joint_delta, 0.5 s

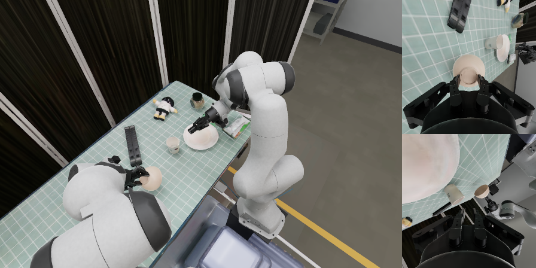R joints -29 24 -9 -128 64 91 17, 449 -327 140, 24 93 -28, -72 36 59, 22. L joints -15 6 -2 -140 -54 136 -8, 432 18 130, -11 -56 -82, -15 -80 57, 45. Camera -57 167 1049, 40 -45 -80, -75 -67 0

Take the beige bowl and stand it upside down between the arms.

R486522468534468511610500 L454497489479652603337460
